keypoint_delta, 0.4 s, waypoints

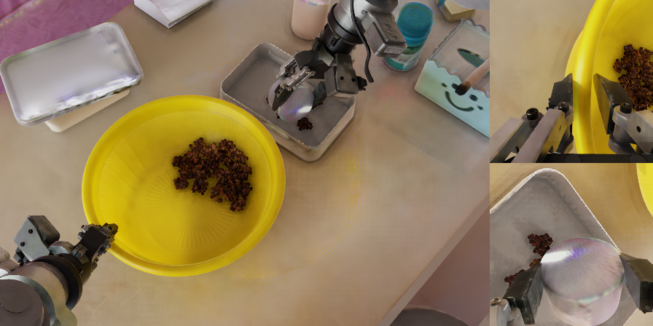R 79 792 527, -38 91 -14, -87 -41 -28, 64. L -191 765 292, 12 77 63, 57 -57 59, 20. Camera 853, 0 88 47, 100 0 0

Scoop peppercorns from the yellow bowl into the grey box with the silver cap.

R505494520490480445555522487 L500500500489511488511488512
